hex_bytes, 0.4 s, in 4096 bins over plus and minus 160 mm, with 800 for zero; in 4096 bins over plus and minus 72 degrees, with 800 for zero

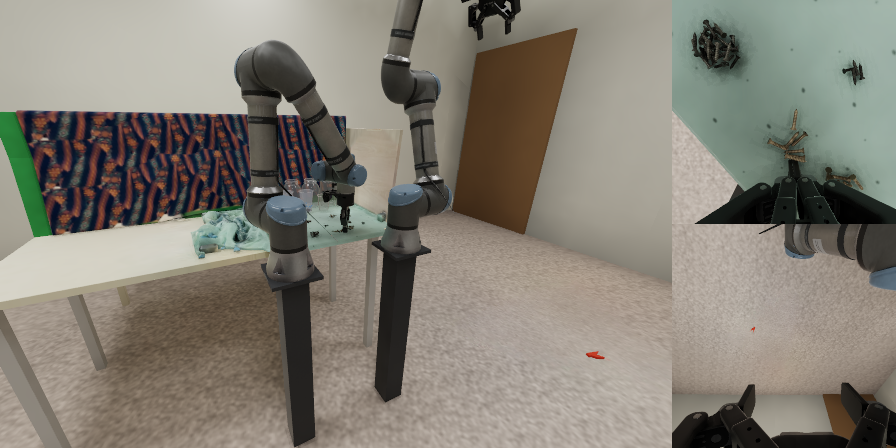R 510 -270 1033, 39 88 28, -52 -5 85, 88. L 41 430 1109, 0 100 0, 19 0 98, 0. Camera 445, 0 34 94, 100 0 0

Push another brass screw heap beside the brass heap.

8008008008008008000009F67FC7FE800800800FF4
